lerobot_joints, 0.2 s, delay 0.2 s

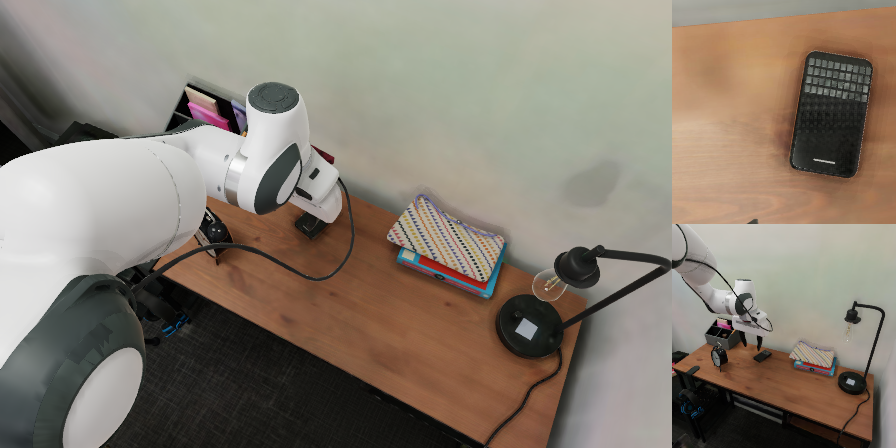R joints 13 28 -9 -110 4 139 55, 620 45 110, -1 -1 -100, -12 -99 1, 78. Camera 267 -212 929, 41 19 -89, 43 -90 0
{"j1.pos": 12.9, "j2.pos": 27.7, "j3.pos": -9.0, "j4.pos": -110.5, "j5.pos": 3.8, "j6.pos": 139.3, "j7.pos": 54.8, "grip.pos": 98}

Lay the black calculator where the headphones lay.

{"j1.pos": 12.7, "j2.pos": 31.7, "j3.pos": -9.6, "j4.pos": -106.7, "j5.pos": 6.1, "j6.pos": 139.2, "j7.pos": 60.3, "grip.pos": 100}
